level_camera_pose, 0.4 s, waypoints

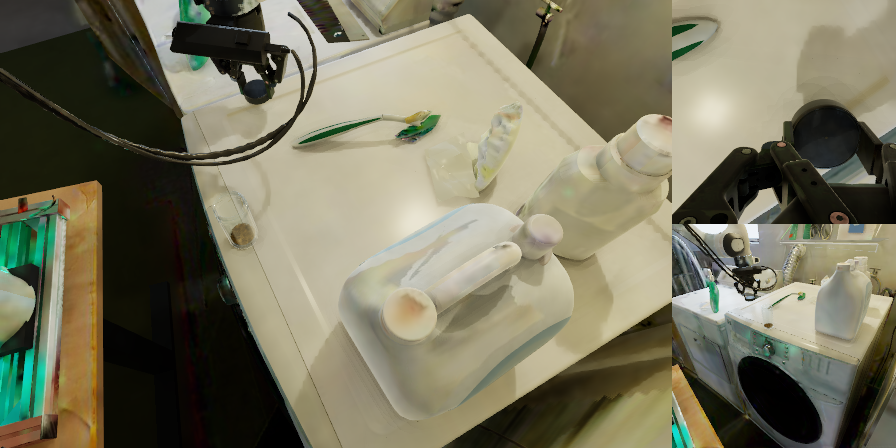R -145 494 528, 2 100 -1, -97 2 24, 49. Camera 542, 0 89 45, 100 0 0
R464623382502600499403502524049

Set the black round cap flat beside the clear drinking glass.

R456620355500600500403500523009
